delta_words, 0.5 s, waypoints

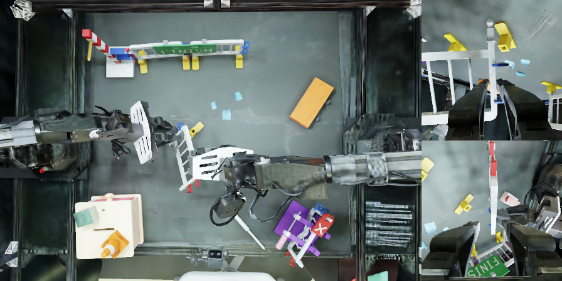R -42 662 -18, -56 82 11, -83 -55 -7, 33. L -111 739 32, 64 77 -5, -27 29 92, 8. Camera 853, -3 100 2, 100 3 0

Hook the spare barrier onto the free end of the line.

R left 20 down 19 away 7 tipaway 1 cw 1 tipright 2 close 1 L left 2 down 12 near 3 tipnear 1 tipleft 2 close 8
